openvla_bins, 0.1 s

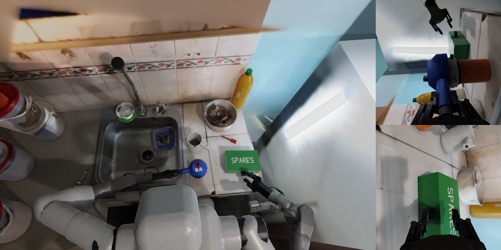R 298 265 977, -58 -41 70, -2 -85 -52, 41. L -37 236 961, 99 -16 6, 2 45 89, 24. Camera 1238, -2 -45 -89

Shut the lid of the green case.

128 128 128 128 128 128 150 128 129 130 128 128 128 0
